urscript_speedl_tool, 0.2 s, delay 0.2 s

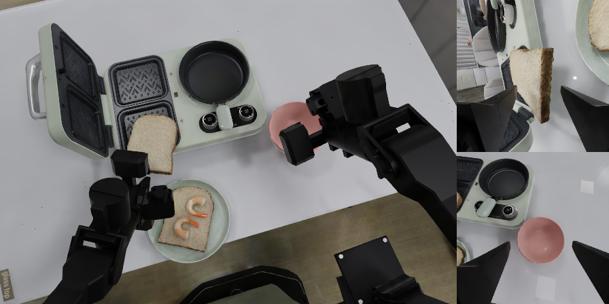R 158 590 259, -25 80 54, 90 0 43, 84. L -179 685 192, 10 57 81, -6 82 -57, 61. Camera 766, -1 95 32, 100 1 0

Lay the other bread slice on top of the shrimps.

speedl(in_tool([0.000, 0.000, 0.000, 0.00, 0.00, 0.00]), a=5) # right
rq_move(0) # right
speedl(in_tool([-0.003, -0.024, 0.023, 0.00, 0.00, 0.00]), a=5) # left
rq_move(73) # left
